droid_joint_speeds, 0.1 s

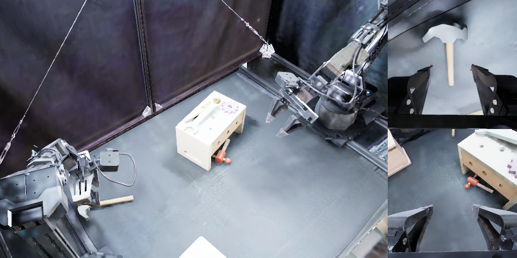R joints 1 -37 59 -27 22 51, 29 -163 160, 17 72 -67, 90 -39 -19, 63. L joints 69 -5 44 -19 54 107, 224 327 54, -12 -24 -96, 89 -45 0, 61. Camera -357 451 906, 52 -43 -74, -63 -77 0

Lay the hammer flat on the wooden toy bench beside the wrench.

[0.00, 0.00, 0.00, 0.00, 0.00, 0.00, 0.00, 0.00, 0.12, 0.14, -0.01, -0.29, 0.02, 0.00]
